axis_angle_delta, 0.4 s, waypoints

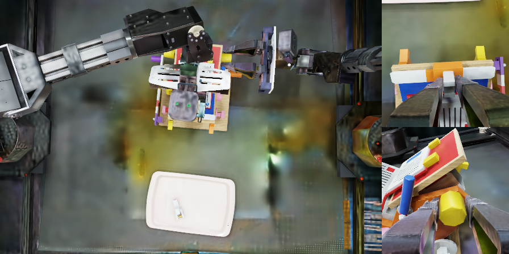R 188 -78 112, 7 100 -1, 99 -7 -14, 23. L 62 5 166, -56 3 -83, 8 100 -2, 10. Camera -6 -4 846, 4 1 -100, 1 -100 -1

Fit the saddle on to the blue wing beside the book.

right position: 0.0 0.0 0.0; rotation: 0.39 0.92 0.00 0.5; gripper: 0.0
left position: -0.1 -0.4 0.1; rotation: -0.31 0.66 -0.69 0.2; gripper: 0.0
